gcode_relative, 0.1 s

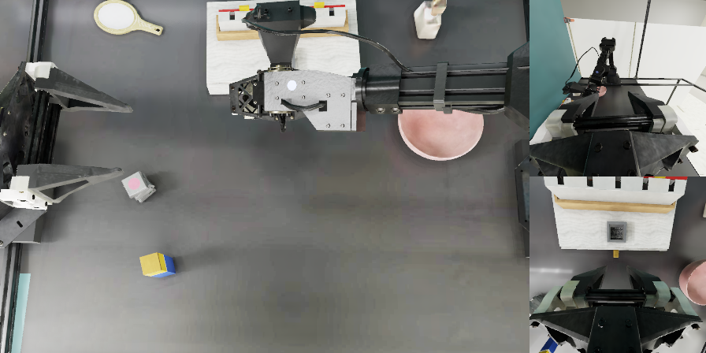R 140 -6 73, 36 -3 -93, 6 -100 5, 40. L -5 173 307, -1 -100 -3, -100 1 4, 66. Camera -164 -9 804, 23 4 -97, 3 -100 -4

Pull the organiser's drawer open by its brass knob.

T1 G91 G1 X-0.3 Y0.0 Z-0.3 A-0.2 B0.0 C0.2 S39.9
